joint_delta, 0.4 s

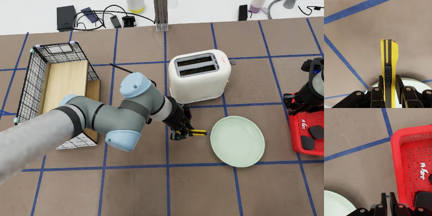R joints 65 -89 121 -124 -90 -9, 462 -438 117, 0 0 -100, -27 -96 0, 9. L joints -114 -110 -113 -45 58 -95, 415 -85 85, -16 -48 -87, 95 -31 0, 20. Camera 173 -23 799, 43 4 -90, -2 -100 -6

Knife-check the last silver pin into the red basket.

R385508495494505434491 L500500500500500500480
